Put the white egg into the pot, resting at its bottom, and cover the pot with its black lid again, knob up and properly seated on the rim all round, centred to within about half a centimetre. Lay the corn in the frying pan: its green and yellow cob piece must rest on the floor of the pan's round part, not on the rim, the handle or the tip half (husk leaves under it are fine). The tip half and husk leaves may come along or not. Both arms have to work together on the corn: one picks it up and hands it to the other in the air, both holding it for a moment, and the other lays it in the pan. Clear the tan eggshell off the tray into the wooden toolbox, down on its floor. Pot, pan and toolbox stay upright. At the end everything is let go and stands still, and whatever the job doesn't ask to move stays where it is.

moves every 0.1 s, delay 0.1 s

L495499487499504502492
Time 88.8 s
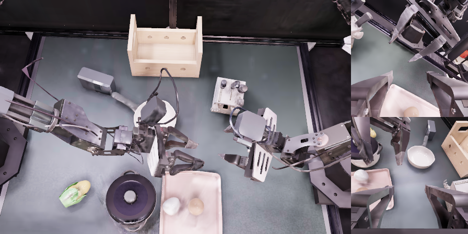C565 R529674318429564530473514405054 L517671309593536499480553582054

L490497474498507505492
R494495499501500497500 L481494455498513509495
R489490497502499495500 L473490440498517511500
R480487489502496489500 L461493436502517515500
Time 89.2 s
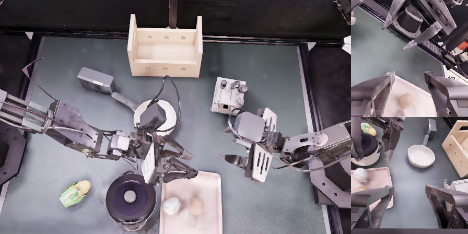C565 R529674318430565530474516405054 L512673300589545490482554582046

R475487482500494484500 L451497439505516518500
R469495467495488481500 L442500448509514520500
R467503455491482480500 L436503458512512520500
R463513447488479483500 L433505479518506518500
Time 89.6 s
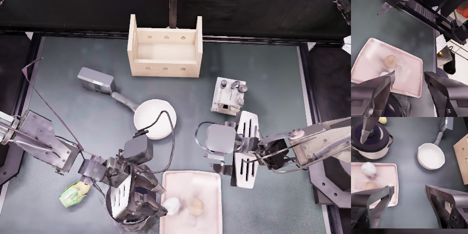C565 R522672311443579522493523403054 L494674281572566479484545588046

R460520445486478486500 L431507496525501515500
R461528451486482491500 L447502517531496505500
R462533458487486495500 L462498530533492497500
R470529472490491499500 L486502527525493493500
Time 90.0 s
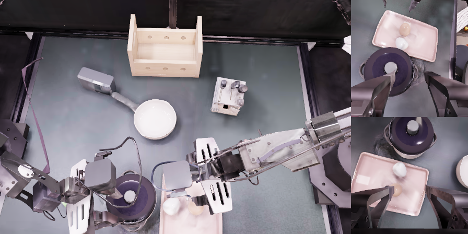C565 R510682294456590497524509403054 L472678281560580502476516596046

R479523482494496500500 L504507518517497492500
R486508492496499502500 L508507509509500496500
R489497496498500503500 L504505503505501499500
R491492497498501503500 L501502501
